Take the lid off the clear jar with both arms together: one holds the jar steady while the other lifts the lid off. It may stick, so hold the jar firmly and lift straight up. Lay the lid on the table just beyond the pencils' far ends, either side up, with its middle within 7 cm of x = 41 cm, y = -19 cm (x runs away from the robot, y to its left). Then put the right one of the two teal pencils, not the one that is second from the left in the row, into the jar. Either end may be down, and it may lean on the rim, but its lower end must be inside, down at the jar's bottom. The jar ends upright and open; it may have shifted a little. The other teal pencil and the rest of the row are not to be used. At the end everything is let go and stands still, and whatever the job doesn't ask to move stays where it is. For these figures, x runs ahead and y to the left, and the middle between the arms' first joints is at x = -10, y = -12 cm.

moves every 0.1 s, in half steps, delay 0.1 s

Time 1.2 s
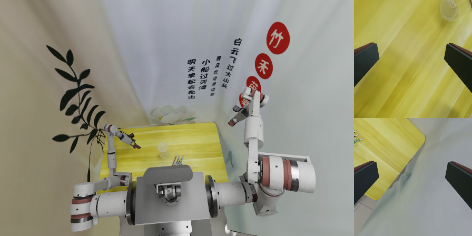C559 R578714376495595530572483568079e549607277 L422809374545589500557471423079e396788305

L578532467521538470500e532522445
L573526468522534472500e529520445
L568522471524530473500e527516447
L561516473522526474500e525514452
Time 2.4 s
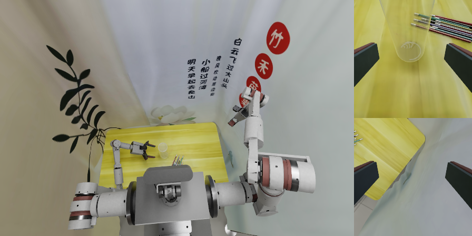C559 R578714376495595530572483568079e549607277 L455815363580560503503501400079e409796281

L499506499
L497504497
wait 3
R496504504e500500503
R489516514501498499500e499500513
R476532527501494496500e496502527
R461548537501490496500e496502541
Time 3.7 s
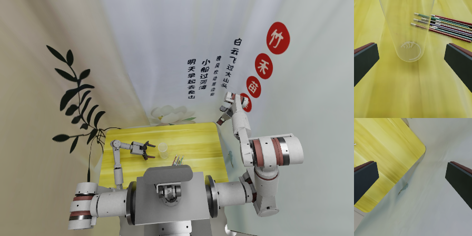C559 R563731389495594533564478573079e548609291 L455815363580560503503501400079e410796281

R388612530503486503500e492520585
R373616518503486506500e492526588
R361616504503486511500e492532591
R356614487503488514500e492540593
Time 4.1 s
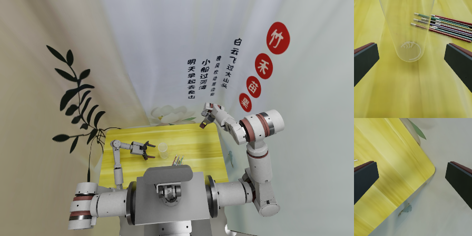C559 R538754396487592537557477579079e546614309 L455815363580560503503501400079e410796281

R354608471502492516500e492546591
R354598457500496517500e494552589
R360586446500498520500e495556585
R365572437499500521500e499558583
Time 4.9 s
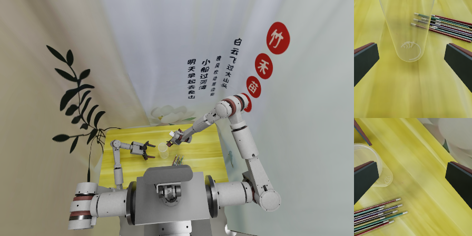C559 R481785379464584541563489577079e544636343 L455815363580560503503501400079e410796281

R435514450494510514500e499554544
R449510458496510510500e497548537
R462506465496510507500e499540530
R474502475497508506500e500530520
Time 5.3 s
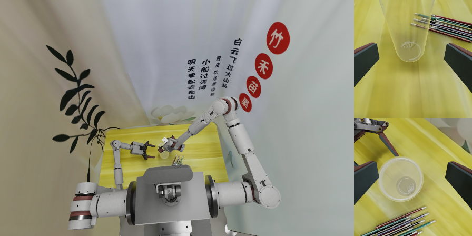C559 R468788370460582542570497572079e544647352 L455815363580560503503501400079e410796281

R486502483e500516511
R493502493e501506504
hold
hold
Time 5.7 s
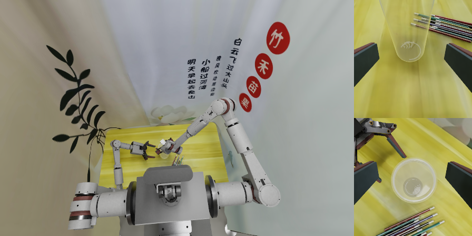C559 R466788367460581542571499570079e544651355 L455815363580560503503501400079e410796281

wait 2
R500504500 L510506501500498494500
R501508501 L518510504499498490500
R503510500e526536534 L521512504499498490500e477506483
R503510500e533544541 L521512504501498490500e467508479
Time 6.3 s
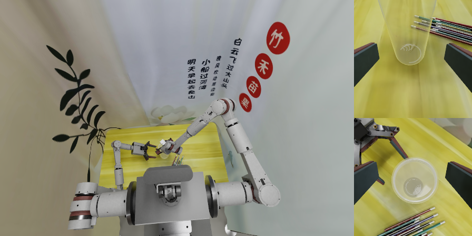C559 R466789367460581542571499570079e544652356 L457816364583556504505501400079e410796279

R501514499 L518516498500498492500
R501512499 L520514500500498489500
R503510500e520530522 L521510501500498489500e483504486
R501510501e526538528 L523508503499498490500e476504485
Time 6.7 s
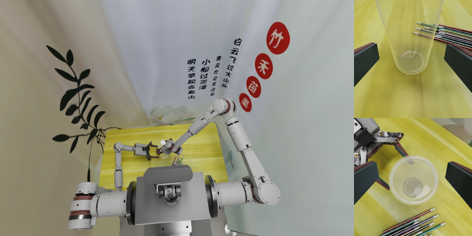C559 R466791368460581542571499570079e548659361 L462819364587549506506501400079e407797276

R500512497 L521510498500498492500
R501512499 L521508501500498492500
R500510500e514528517 L524506501500498492500
R500510500e519534521 L524504501501498490500e482502487
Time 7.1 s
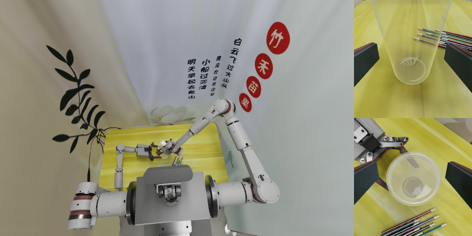C559 R466793367459581542571499570079e550664365 L467820365590543507508501400079e406797273

R501512499 L524504498500498489500e473504487
R501512499 L520508497500498492500
R500510500 L518504501500500494500
R500510500e517532517 L514502500500500494500
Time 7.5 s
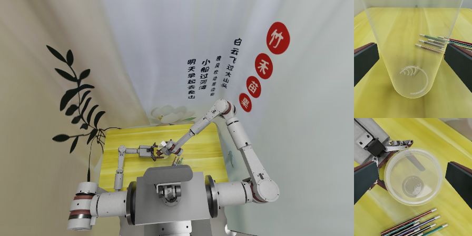C559 R466795367459581542571500570079e552670367 L471821365593536509510500400079e404798271

R500506500499500501460e518528515 L508502500500498497460e484502496
R500504497496502501460 L503502500500500500460e480502497
R501500501500502500460 L499502496500502500460
R500500500500500500460 L500500500500500500460
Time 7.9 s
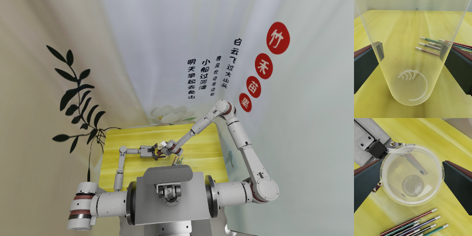C559 R466797367459581541571500570070e554673369 L473821366594534510510500401070e403798271

R501500499500500500460 L500500500501500501460
R500500500500484500490
R497500497500466500490
R500498500500464500490
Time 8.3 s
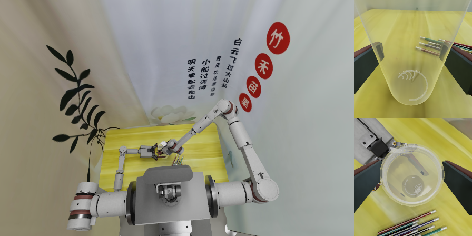C559 R466797367456581538565500576070e557672369 L473821366593534510511500401070e402798271

R501498501500464500490e545488508 Le479500499
R501498501500464500490e540486505 Le475500500
R503498500500466500490
R501498501503464500490
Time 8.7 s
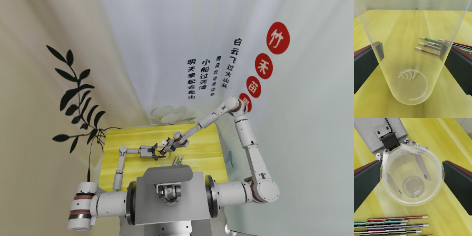C559 R465796366447581523540500592070e564668370 L473821365593534510510500401070e400798271

R501498501501464499490
R503498503500464500490
R503498503503464500490e469460472
R503500500501464499490 Le480500500
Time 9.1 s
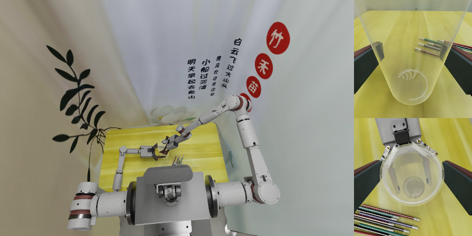C559 R465796365442581506512501599070e562659366 L473821365594534509510501400070e400798271

R501500499501462499490 Le480500500
R501500501503462500490
R503500500501462499490e459490479
R503500500501464499490e452494478
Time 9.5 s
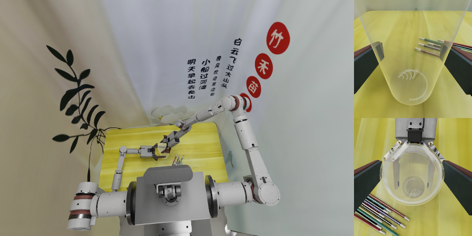C559 R466796364443581489482501598070e556655362 L473821365594534509509501400070e398798271

R501500501503464500490
R501500499500464500490
R501500499500464500490
R501502499501462499490e452516483
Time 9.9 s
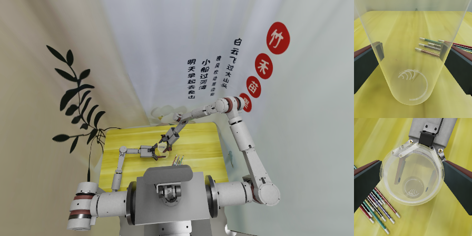C559 R466795363448581473455500589070e548656360 L473821365594534510510501400070e397798271

R501502499500462500490e443518481
R501496501501480499490
R500490503
R500482500
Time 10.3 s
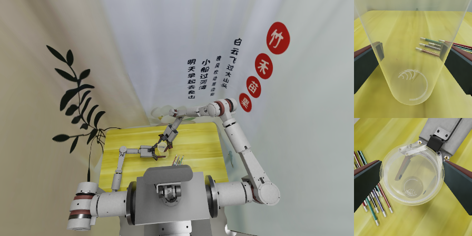C559 R466794363454581464438500578070e541658357 L473821366594534510510501401070e397798271

R500478500 Le489500500
R503476503e491480483 Le489500500
R503478503e490480482
R507480507
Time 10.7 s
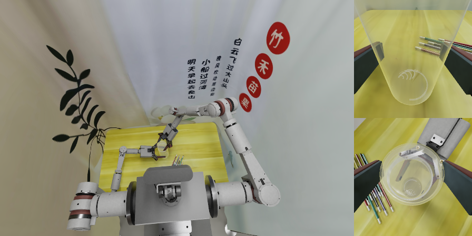C559 R466789363454581464438500579070e540655355 L473821365593534510510501400070e396798271

R507480510
R510482513
R511484514
R507490510
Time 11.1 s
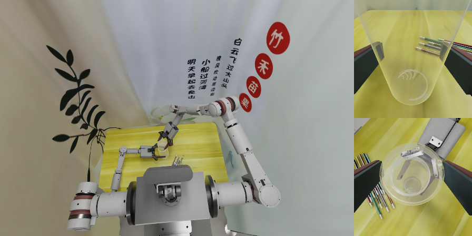C559 R467785365454581464438500578070e541652353 L473821365593534510510501400070e396798271

R507492507
R509490508
R510490510
R506494506
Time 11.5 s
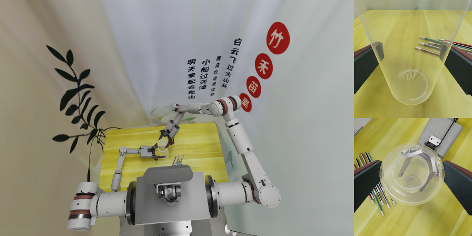C559 R469783366454581463438500578070e542651353 L473821365593534510510501400070e396798271

R504496504
R506494506e494496494
R507492507e494496494
R507494507
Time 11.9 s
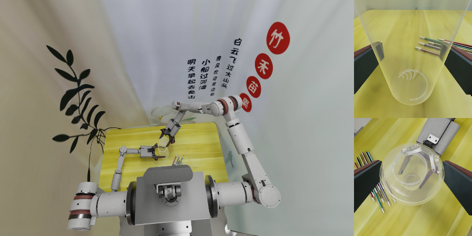C559 R470782368454581464438501579070e542650353 L473821365593534510510501400070e396798271

R504496507
R503496506
R504496504
R504496504
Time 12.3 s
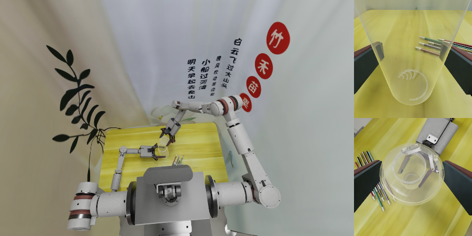C559 R471781368454581463438501578070e542649352 L473821365593534510510501400070e396798271

R504496504
R504496504
R503496503
R503498503
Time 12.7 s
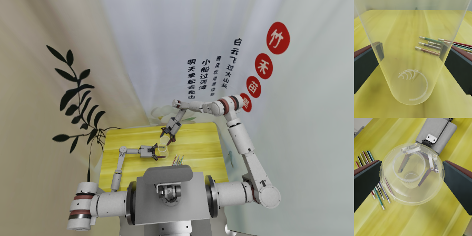C559 R471780369454581464438500578070e543649352 L473821365593534510510501400070e396798271

R503498503
R504498501
R504498501
R503498503
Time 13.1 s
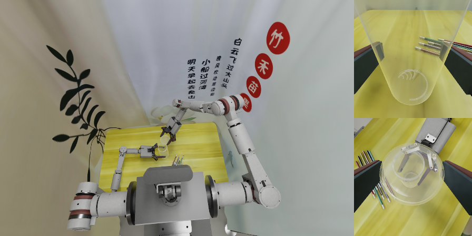C559 R472779370454581464438500578070e543649352 L473821365593534510510501400070e396798271

R503498503
R503496503
R503496503
R503498503
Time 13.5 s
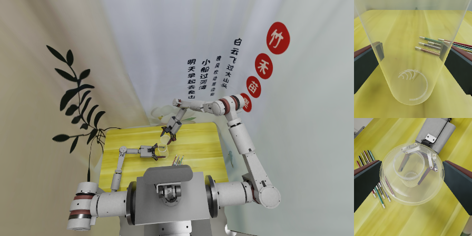C559 R472778370454581464438500578070e543648352 L473821365593534510510501400070e396798271

R503498503
R503498503
hold
hold
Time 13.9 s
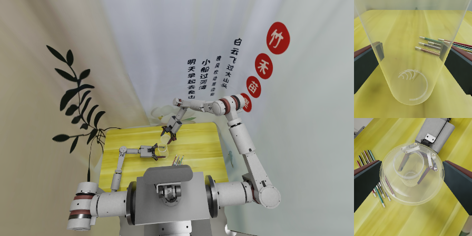C559 R473778371454581464438500578070e544649353 L473821365593534510510501400070e396798271

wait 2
R501512510500502503490e506510511
R510544535499506504490e514540534
R523588562499512504490e523578556
R540628576499518504490e532608568
R558658575499520501490e539630569
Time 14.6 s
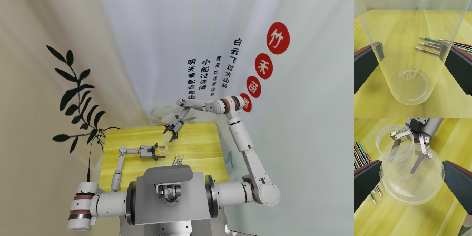C559 R476791381450580467443499582070e548660360 L473821365593534510510501400070e396798271

R574674562499520499490e541638558
R579668539499516496490e538632544
R572640521497512494490e531608525
R547586507499508496490e518568513
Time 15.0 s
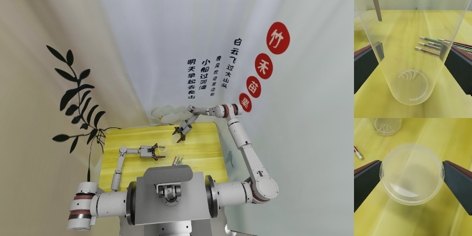C559 R491826393447581474455499589070e555686371 L473821365593534510510501400070e396798271

R518534498e507524504
R501506499
hold
hold
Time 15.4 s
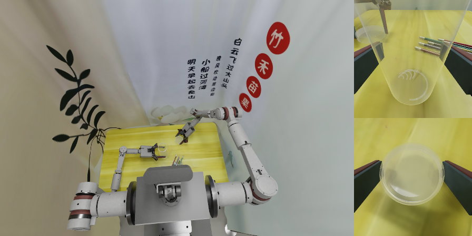C559 R496833394448581475457500590070e557693373 L473821365593534510510501400070e396798271

hold
R500508500
R500514500
R501516499
R500516500
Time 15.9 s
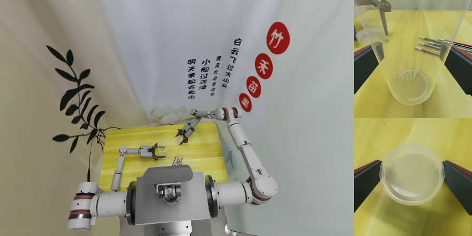C559 R496835394448581475457500590070e557695373 L473821365593534510510501400070e396798271

R499514499
R499512499
R500506500500500500514e487508496
R500502500500500500508e489502497
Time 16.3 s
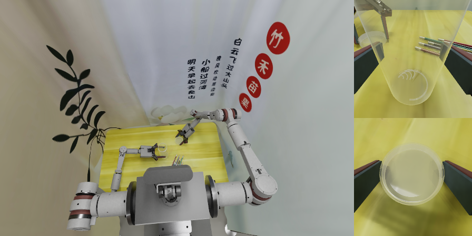C559 R496838394447581475457500590071e557697373 L473821365593534510510501400070e396798271

R501502499500500500507
hold
hold
hold
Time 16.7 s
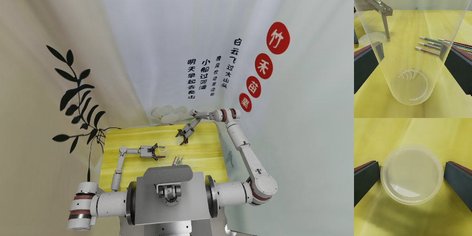C559 R496838394448581475457500590077e556697373 L473821365593534510510501400070e396798271

hold
R500490500
R500480500
R500474503
R500474503
R500474500
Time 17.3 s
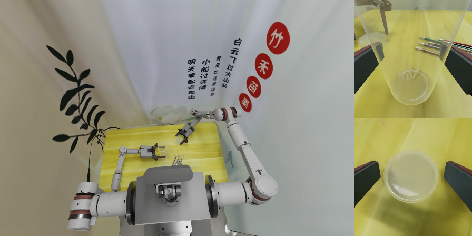C559 R496834395448582475457500590077e556694372 L473821365593534510510501400070e396798271

R500474500
R499476501500500500460
R500476500500500500460
R500486500500500500460
